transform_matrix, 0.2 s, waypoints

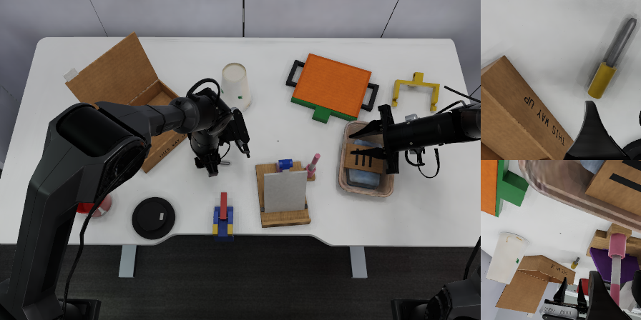R 361 -247 107, 12 72 -69, -97 -7 -24, 30. L 354 98 64, 4 17 -98, -95 -30 -9, 37. Camera 10 -2 857, 39 2 -92, 1 -100 -1
right matrix: 0.220 -0.968 0.117 0.361 -0.695 -0.071 0.715 -0.247 -0.684 -0.239 -0.689 0.107; gripper: 0.030
left matrix: 0.313 -0.949 0.040 0.354 -0.938 -0.302 0.170 0.098 -0.149 -0.091 -0.985 0.064; gripper: 0.037

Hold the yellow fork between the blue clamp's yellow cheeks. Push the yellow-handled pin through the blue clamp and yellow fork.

right matrix: 0.393 -0.910 0.134 0.377 -0.739 -0.225 0.634 -0.274 -0.547 -0.348 -0.761 0.111
left matrix: 0.525 -0.851 0.015 0.356 -0.847 -0.520 0.108 0.101 -0.084 -0.070 -0.994 0.064; gripper: 0.038
